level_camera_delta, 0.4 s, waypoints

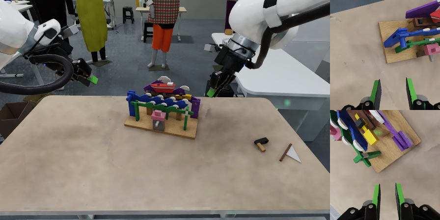R 193 372 600, -37 93 -4, 73 32 61, 26. L -260 322 583, 54 77 33, 83 -43 -37, 41. Camera 557, 1 61 80, 100 -2 0

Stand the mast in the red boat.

R586532464472541497501 L500500500500500500499
